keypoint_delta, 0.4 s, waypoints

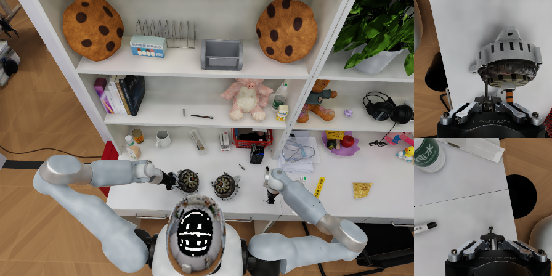R 355 1329 485, 8 100 -1, -21 1 -98, 10. L -112 1214 533, 57 81 14, 1 -17 98, 13. Camera 1368, 1 82 57, 100 -1 0

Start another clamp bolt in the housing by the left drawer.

R500511500497501491501501511 L494514500502499487503494513
